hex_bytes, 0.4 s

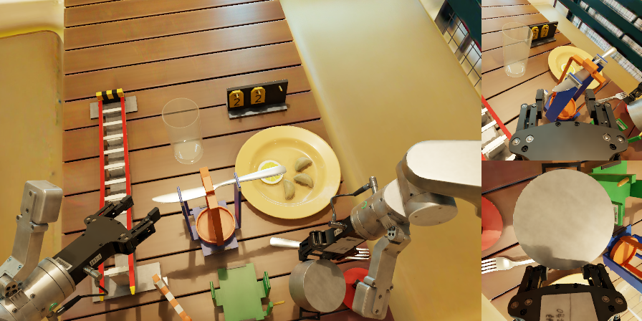R 132 714 217, -41 91 -8, -91 -41 3, 39. L -156 580 243, 56 31 77, 82 -31 -48, 51. Camera 809, 0 87 50, 100 0 0

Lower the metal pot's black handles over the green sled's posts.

7F587670563C7566C99F170CA598B55E3784734449
